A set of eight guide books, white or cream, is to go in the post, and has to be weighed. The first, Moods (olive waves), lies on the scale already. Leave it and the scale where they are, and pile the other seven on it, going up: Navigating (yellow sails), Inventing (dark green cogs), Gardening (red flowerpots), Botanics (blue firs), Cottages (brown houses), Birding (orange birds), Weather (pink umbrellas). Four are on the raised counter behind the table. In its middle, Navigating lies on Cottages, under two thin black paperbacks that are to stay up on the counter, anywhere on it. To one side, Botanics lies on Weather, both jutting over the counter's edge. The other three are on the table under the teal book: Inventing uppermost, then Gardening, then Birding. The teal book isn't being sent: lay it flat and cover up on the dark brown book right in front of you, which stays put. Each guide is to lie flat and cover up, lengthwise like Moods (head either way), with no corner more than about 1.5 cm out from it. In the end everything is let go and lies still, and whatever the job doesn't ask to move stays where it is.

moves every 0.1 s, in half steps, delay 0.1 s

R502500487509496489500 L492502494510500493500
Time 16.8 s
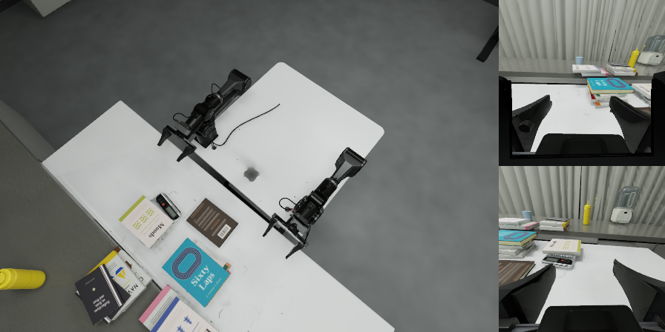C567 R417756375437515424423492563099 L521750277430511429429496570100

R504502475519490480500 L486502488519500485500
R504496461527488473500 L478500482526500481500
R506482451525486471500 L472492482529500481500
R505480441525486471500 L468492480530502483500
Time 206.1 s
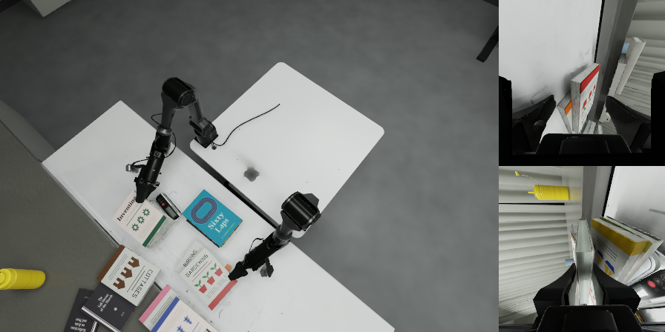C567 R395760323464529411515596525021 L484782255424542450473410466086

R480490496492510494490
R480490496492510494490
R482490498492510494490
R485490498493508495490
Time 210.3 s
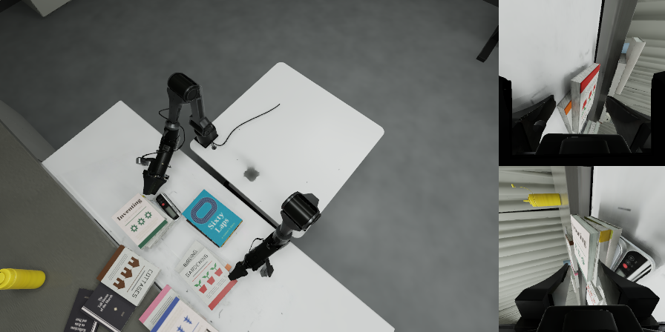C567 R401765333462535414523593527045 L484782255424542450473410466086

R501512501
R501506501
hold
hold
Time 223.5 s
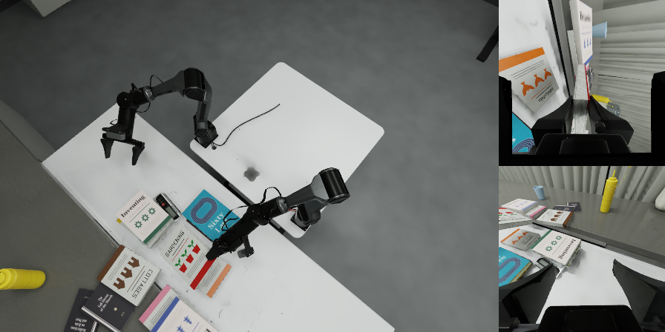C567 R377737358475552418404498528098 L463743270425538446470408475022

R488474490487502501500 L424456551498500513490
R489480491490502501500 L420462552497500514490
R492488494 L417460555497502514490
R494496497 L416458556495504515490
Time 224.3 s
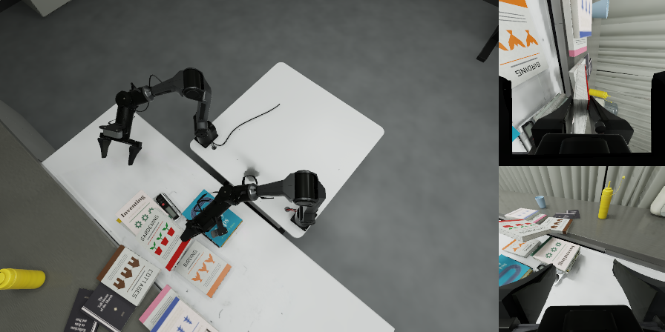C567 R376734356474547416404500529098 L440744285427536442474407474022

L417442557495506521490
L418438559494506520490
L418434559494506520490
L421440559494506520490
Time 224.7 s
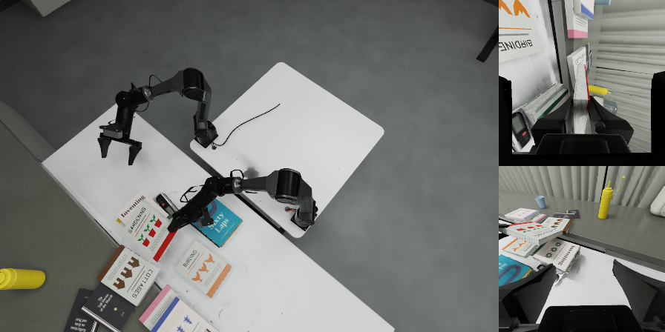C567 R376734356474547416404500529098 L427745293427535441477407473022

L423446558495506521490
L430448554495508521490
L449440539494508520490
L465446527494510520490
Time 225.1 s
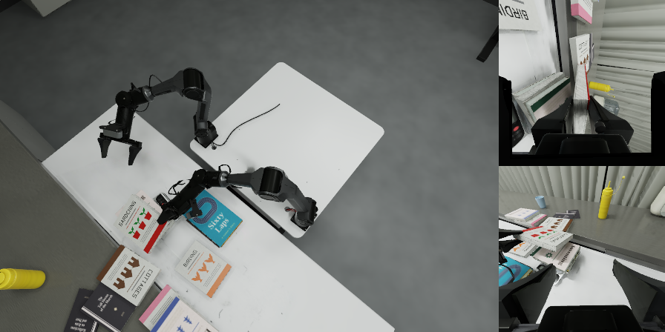C567 R376734356474547416404500529098 L418751301428535440478407472022

L478446517494510520490
L481448512496510520490
L481444515495510521490
L481442515494510520490
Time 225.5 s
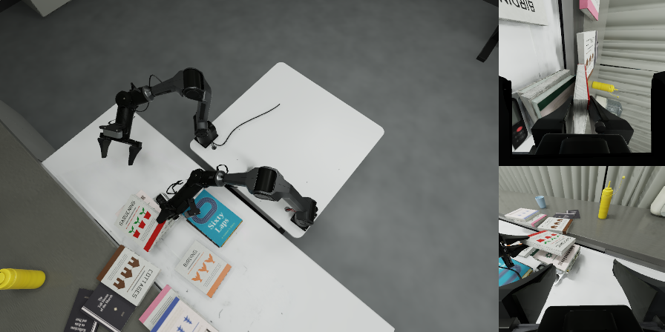C567 R376734356474547416404500529098 L416755301429536439478407471022

L484436515492512518490
L484438515492512515490
L484442515492512515490
L482446516492512515490
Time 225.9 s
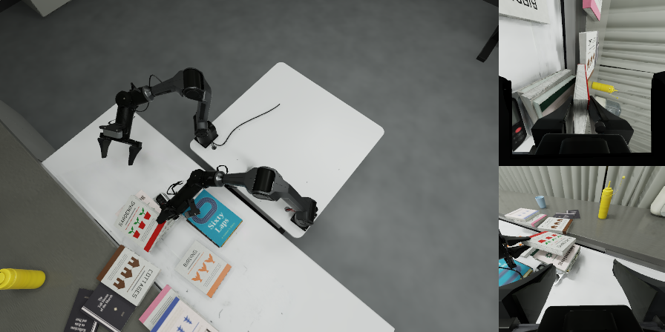C567 R376734356474547416404500529098 L416756301429535438480407470022

L482450516494512514490
L484452518494514514490
L484450518494514514490
L484450518495514513490
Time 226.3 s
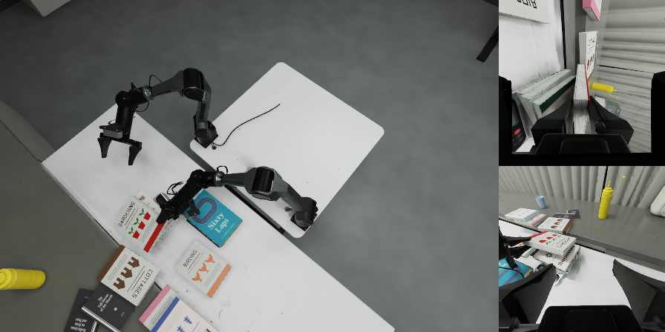C567 R376734356474547416404500529098 L416757301429534438481406471022

L487448518494514511490
L487448518494514511490
L487448518494514511490
L487448518494514511490
L487450518495512510490
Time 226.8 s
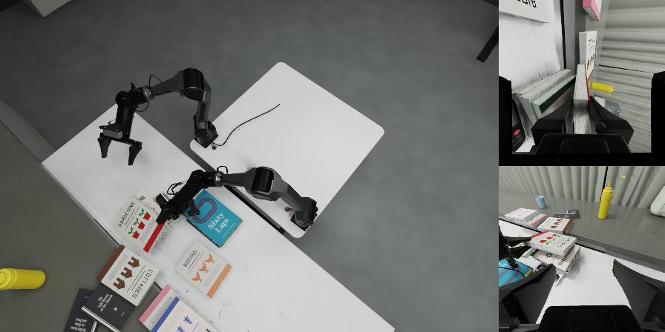C567 R376734356474547416404500529098 L415757301428533438481406472022

L489454515495510510490
L493458510498506510490
L497466500500502508490
L500478494500498506490
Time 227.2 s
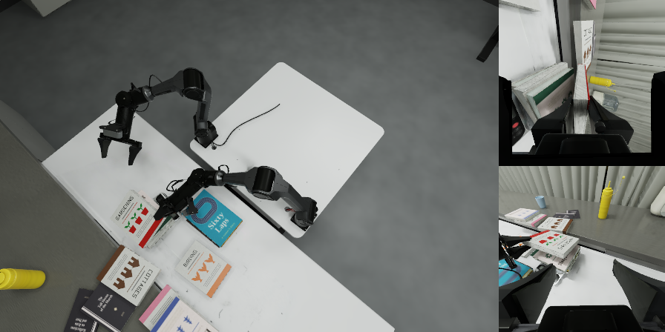C567 R376734356474547416404500529098 L414752304424530443481405475022

L502490493
L500496492
L502498493
L500498494
L500498497
L500498497
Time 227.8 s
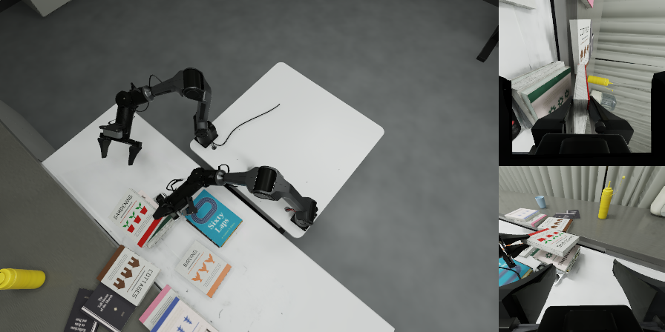C567 R376734356474547416404500529098 L414751304424529442483405474022

hold
hold
hold
hold
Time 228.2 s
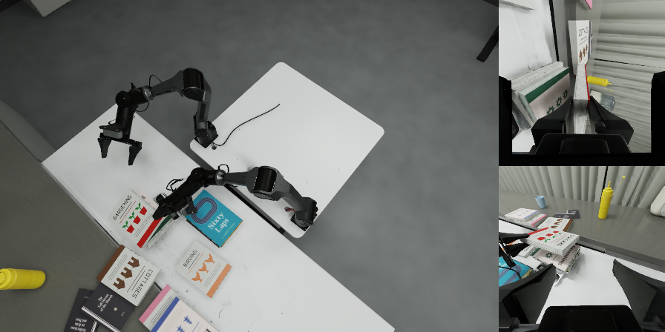C567 R376734356474547416404500529098 L414751304424529442483405475022

L501510504501504501490
L502516509501508501490
L501528507501508501490
L500536508500508500490
L498534507
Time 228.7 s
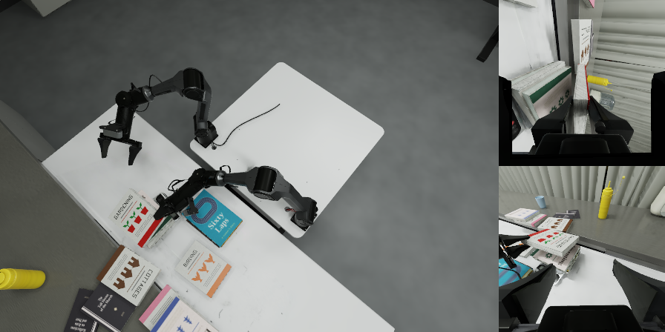C567 R376734356474547416404500529098 L414753304422528444485405474022

L498536504
L500540503503502492504
L501542501506502489500
L503540500508502488514
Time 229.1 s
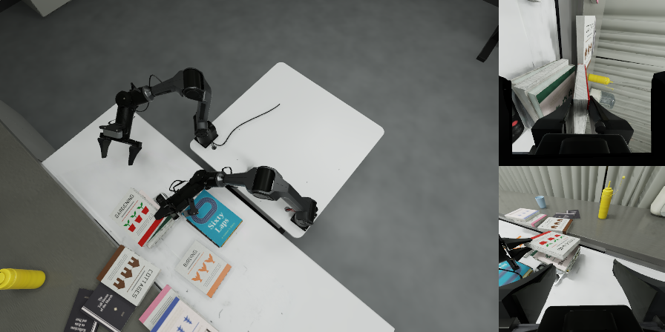C567 R376734356474547416404500529098 L413756305422529445484405473022

L501536499509502486509
L501536499511502485519
L501540501511502485514
L512536516508504485509
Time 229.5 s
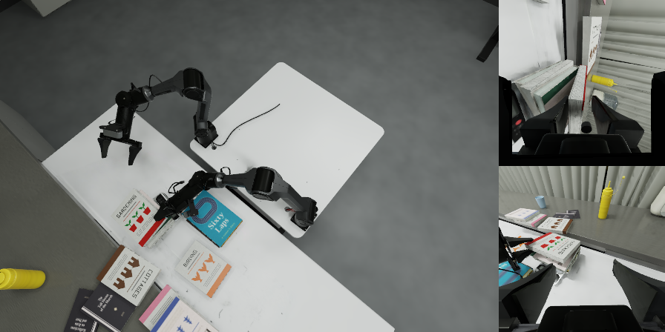C567 R376734356474547416404500529098 L413758304423533446482407468044

L521532529505504487500
L530530535503504489500
L534530542502504490500
L537532540502504490500
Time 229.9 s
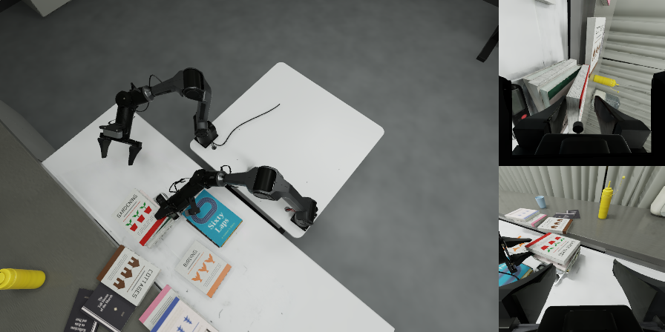C567 R376734356474547416404500529098 L416758308423535447481408466045

L534532534500502492500
L530532527499502490500
L523534517498502489500
L522544515498502486500
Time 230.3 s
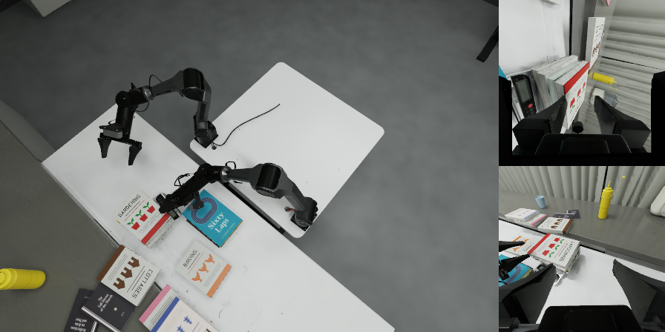C567 R376734356474547416404500529098 L419755312422534447484408466045

L522548515499502484500
L523550519499502484500
L523550519499502484500
L523552519499502484500
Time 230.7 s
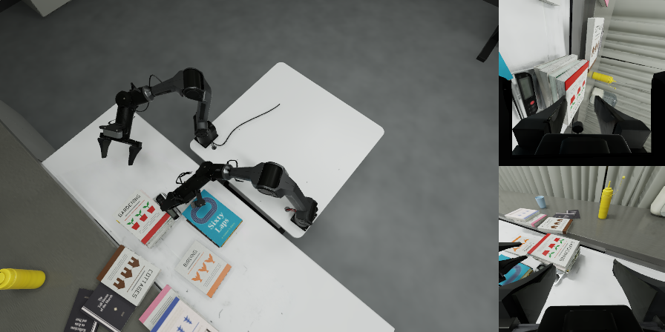C567 R376734356474547416404500529098 L420755314422534447484408466045

L519552512498502486500
L517552509498502486500
L515550505498502486500
L513550505498502486500
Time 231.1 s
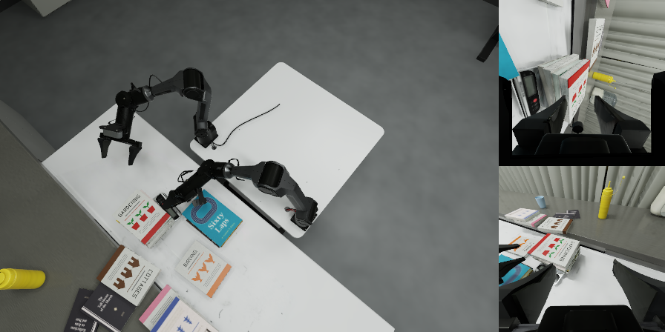C567 R376734356474547416404500529098 L421755315422534447484408465045

L513550505496504484500
L513550505496504484500
L510542505498504486500
L505532506499502490500
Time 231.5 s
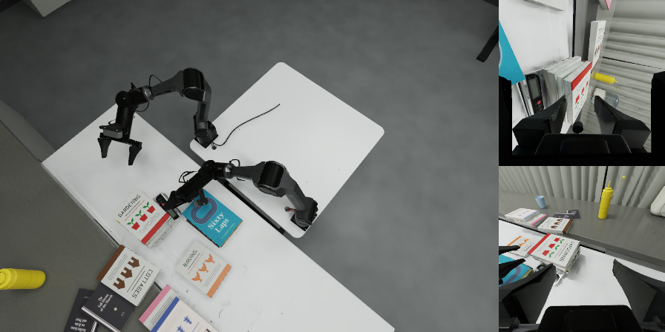C567 R376734356474547416404500529098 L423758315423535446481408466045

L500524506502502493500
L500516506
L500510503
hold
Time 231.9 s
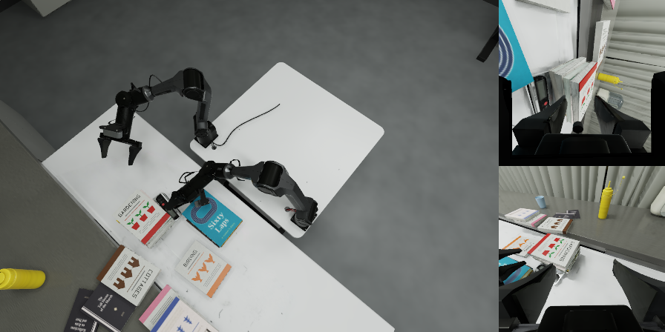C567 R376734356474547416404500529098 L423761316424538447478409466045

hold
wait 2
L522496483493514498500
L545494466489526497500
R509510495506502497493 L560490453487534495500
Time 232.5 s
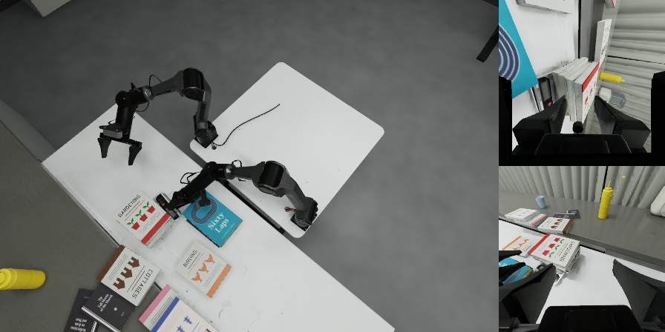C567 R376734356474547416404500529098 L427763314422540452472409471045

R517520489512506495493 L562480443489532500500
R519524488514508495495 L552482453490524501500
R522528488516512496489 L546486447491514502500
R523530490517514498490 L544490435493506504500
